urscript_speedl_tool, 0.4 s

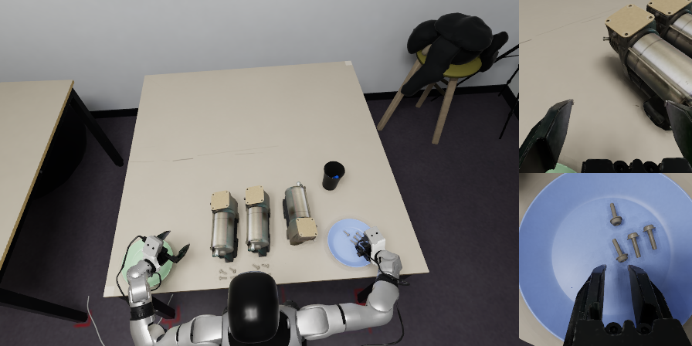R 345 1129 372, -28 76 58, 91 2 42, 19. L -293 1007 357, 51 35 79, 84 -2 -54, 81. Camera 1174, -2 85 52, 100 2 0

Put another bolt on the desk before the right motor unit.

speedl(in_tool([-0.002, -0.001, 0.001, -0.01, 0.00, 0.01]), a=5) # right
rq_move(190) # right
speedl(in_tool([-0.002, -0.003, -0.003, 0.01, 0.01, -0.01]), a=5) # left
rq_move(0) # left
